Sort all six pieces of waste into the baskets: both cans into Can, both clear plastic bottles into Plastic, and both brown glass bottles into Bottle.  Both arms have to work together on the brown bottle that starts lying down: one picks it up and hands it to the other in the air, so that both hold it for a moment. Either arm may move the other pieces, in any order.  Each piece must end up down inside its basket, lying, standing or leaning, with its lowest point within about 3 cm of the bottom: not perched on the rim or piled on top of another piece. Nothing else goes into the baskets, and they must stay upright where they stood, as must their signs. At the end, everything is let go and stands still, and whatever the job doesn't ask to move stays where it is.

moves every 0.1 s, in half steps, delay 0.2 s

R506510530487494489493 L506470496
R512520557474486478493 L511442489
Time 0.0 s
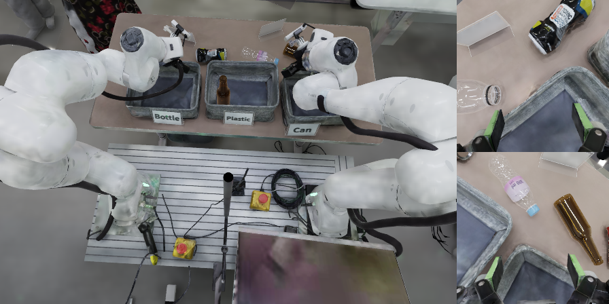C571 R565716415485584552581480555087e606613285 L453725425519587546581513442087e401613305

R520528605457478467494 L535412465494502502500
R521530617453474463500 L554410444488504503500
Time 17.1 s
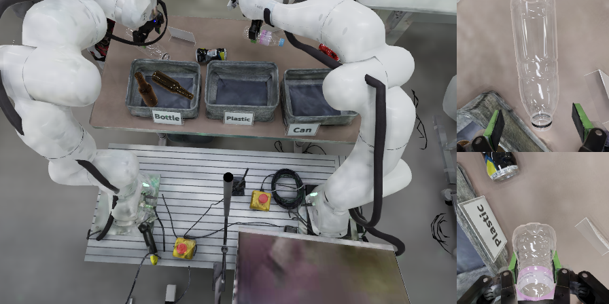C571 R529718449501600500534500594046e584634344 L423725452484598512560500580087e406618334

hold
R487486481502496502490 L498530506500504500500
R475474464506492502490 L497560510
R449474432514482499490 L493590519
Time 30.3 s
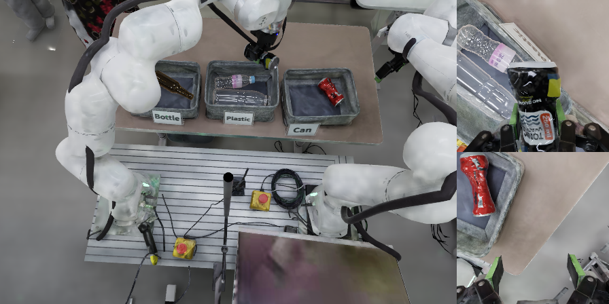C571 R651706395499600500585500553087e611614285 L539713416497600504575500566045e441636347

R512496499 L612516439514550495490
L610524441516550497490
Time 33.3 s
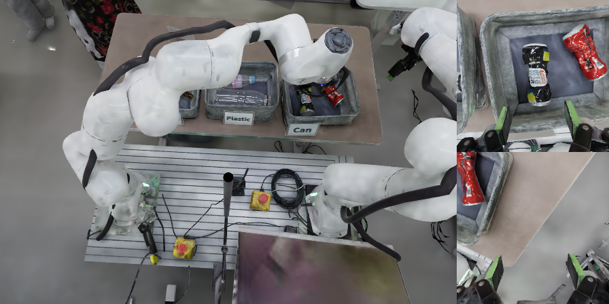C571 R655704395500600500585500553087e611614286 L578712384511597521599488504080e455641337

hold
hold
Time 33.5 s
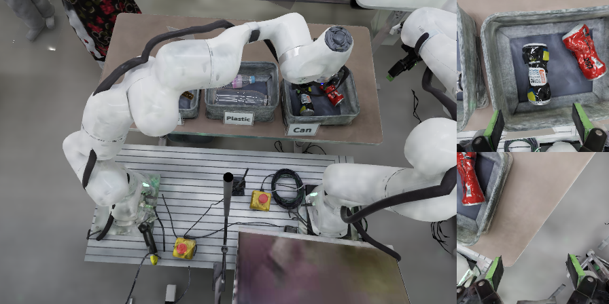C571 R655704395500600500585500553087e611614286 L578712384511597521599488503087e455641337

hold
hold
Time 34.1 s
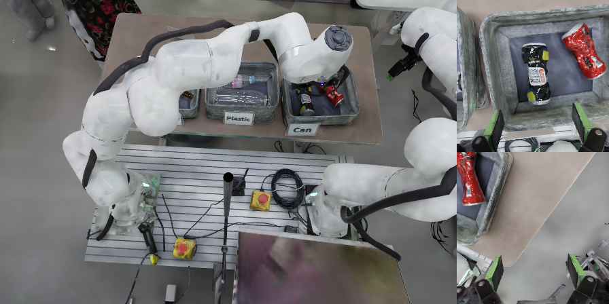C571 R655704395500600500585500553087e611614286 L578712384511597521599488503087e455641337

hold
hold
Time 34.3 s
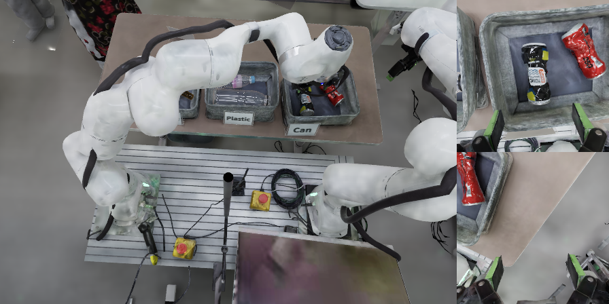C571 R655704395500600500585500553087e611614286 L578712384511597521599488503087e455641337

hold
hold
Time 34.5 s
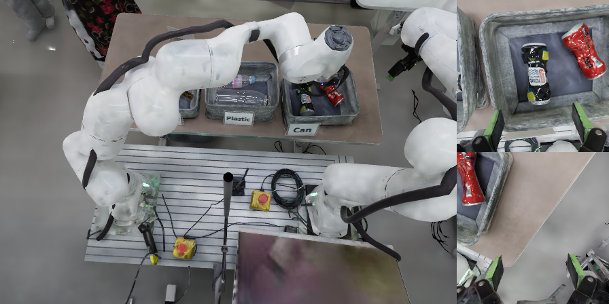C571 R655704395500600500585500553087e611614286 L578712384511597520599488503087e455641337

hold
hold
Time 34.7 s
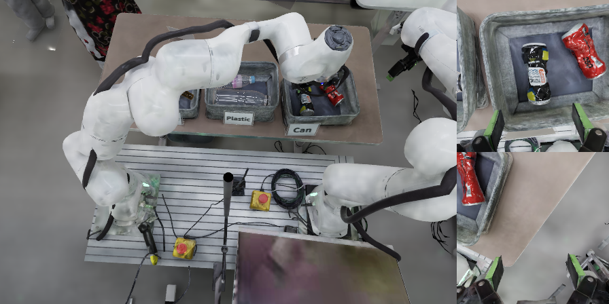C571 R655704395500600500585500553087e611614286 L578712384511597520599488503087e455641337

hold
hold
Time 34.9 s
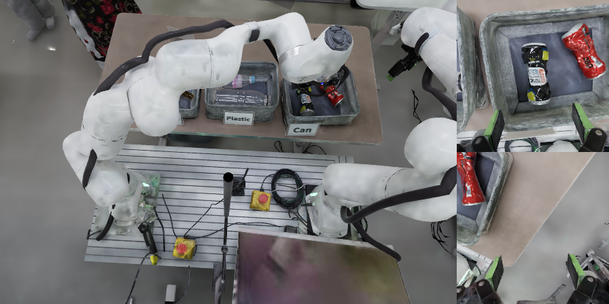C571 R655704395500600500585500553087e611614286 L578712384511597520599488503087e455641337

done
